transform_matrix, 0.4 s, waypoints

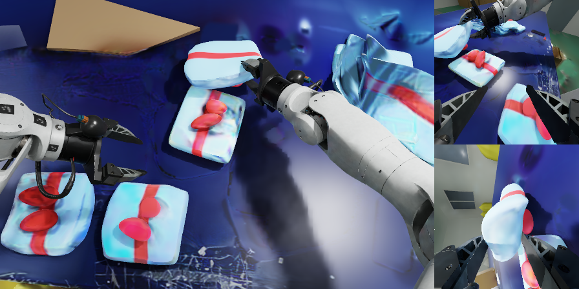R 621 -61 126, 68 62 -39, -27 -28 -92, 54. L 350 147 174, 16 -73 -67, -93 -33 15, 80. Camera 112 -39 810, 40 4 -91, 10 -100 0
right matrix: 0.680 -0.275 0.679 0.621 -0.733 -0.275 0.622 -0.061 0.016 -0.921 -0.389 0.126; gripper: 0.054
left matrix: 0.330 -0.931 0.156 0.350 -0.597 -0.334 -0.730 0.147 0.731 0.148 -0.666 0.174; gripper: 0.080

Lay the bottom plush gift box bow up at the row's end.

right matrix: 0.742 -0.002 0.671 0.568 -0.576 -0.515 0.636 -0.092 0.344 -0.857 -0.383 0.196; gripper: 0.014
left matrix: 0.330 -0.931 0.156 0.350 -0.597 -0.334 -0.729 0.147 0.731 0.147 -0.666 0.174
